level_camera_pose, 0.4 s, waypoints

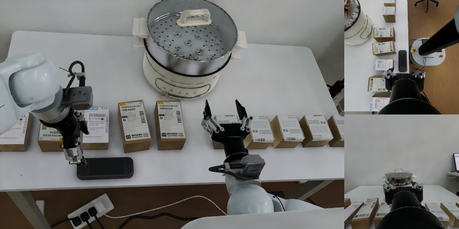R 240 676 493, -11 9 99, 99 0 11, 82. L -97 771 376, 26 97 3, 10 0 -99, 83. Camera 915, 13 83 54, 99 -16 0
R560669373489509599599500511082 L476693344526597503510500401083

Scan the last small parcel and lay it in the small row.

done
